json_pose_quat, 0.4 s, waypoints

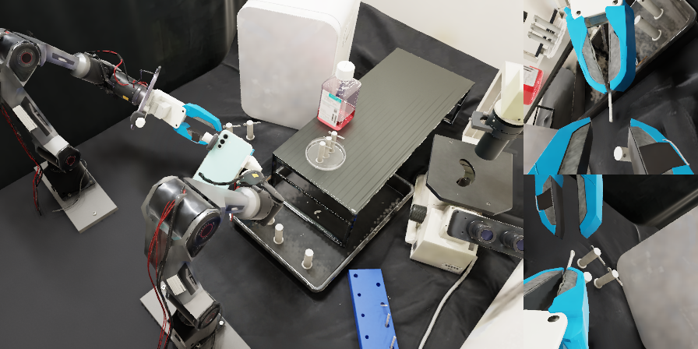R 332 -17 123, 44 81 -39, 75 -10 65, 2. L 323 47 136, 39 -84 -38, -60 8 -80, 30. Camera -108 -562 904, 44 44 -79, 71 -71 0
{"right": {"position": [0.332, -0.017, 0.123], "rotation": [0.080, -0.501, -0.665, -0.548], "gripper": 0.002}, "left": {"position": [0.323, 0.047, 0.136], "rotation": [0.029, 0.385, -0.736, 0.557], "gripper": 0.030}}

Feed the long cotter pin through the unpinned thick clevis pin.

{"right": {"position": [0.331, -0.016, 0.124], "rotation": [0.082, -0.500, -0.665, -0.548], "gripper": 0.000}, "left": {"position": [0.334, 0.030, 0.126], "rotation": [0.029, 0.385, -0.735, 0.557], "gripper": 0.031}}
